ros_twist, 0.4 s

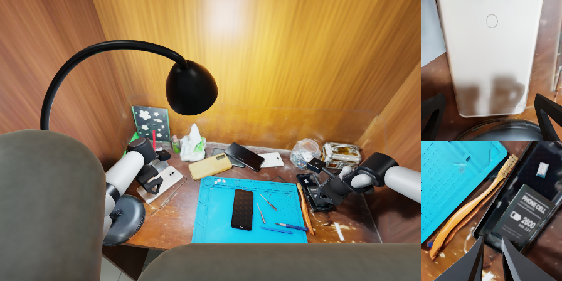R 420 -319 64, 18 16 -97, 63 -77 -1, 18. L 485 286 34, -6 -7 -100, -70 -70 9, 89. Base. Camera 64 60 705, 70 0 -72, 0 -100 0

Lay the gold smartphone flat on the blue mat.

right_twist: {linear: {x: 0.000, y: 0.000, z: 0.000}, angular: {x: 0.00, y: 0.00, z: 0.00}}
right_gripper: {position: 0.019}
left_twist: {linear: {x: -0.001, y: 0.006, z: -0.028}, angular: {x: 0.00, y: 0.00, z: 0.02}}
left_gripper: {position: 0.090}
cmd_vel: {linear: {x: 0.000, y: 0.000}, angular: {z: 0.000}}
